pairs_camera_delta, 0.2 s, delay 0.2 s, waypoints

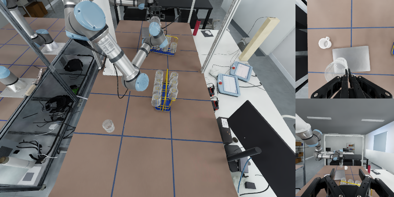R 66 -713 1045, 7 -80 60, 100 6 -4, 88. L 31 -1159 1753, -1 52 85, -7 85 -52, 6. Camera 1004, 1 -57 -82

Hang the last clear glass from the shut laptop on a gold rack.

R: position x=+0 y=+0 z=+0 rotation rx=+0.3 ry=-0.1 rz=+0.0 grip=-1 | L: position x=+10 y=+58 z=-40 rotation rx=-8.2 ry=-6.1 rz=-1.9 grip=-6
